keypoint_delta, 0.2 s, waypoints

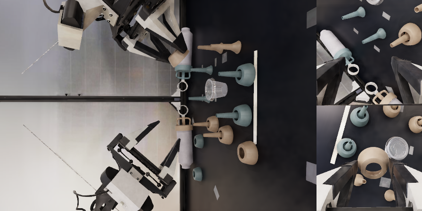R -360 76 83, -8 75 -65, -93 -29 -22, 36. L -455 79 -69, -26 66 70, 15 75 -65, 53. Camera 198, -99 14 -2, 14 99 0

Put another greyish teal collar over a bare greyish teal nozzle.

R497491486492523539514532535 L470497509509524451494540474
